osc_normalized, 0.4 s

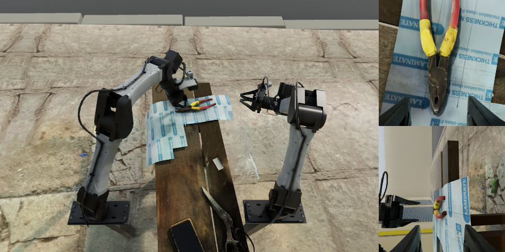R 494 -257 34, 36 93 -12, 2 -13 -99, 38. L 442 23 80, 9 -36 -93, -93 -36 5, 50. Camera -180 -7 873, 53 0 -85, -1 -100 0

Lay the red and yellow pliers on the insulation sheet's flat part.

[0.000, 0.000, 0.000, 0.000, 0.000, 0.000, 0.21, 0.001, 0.013, 0.040, -0.002, -0.003, -0.005, -0.02]
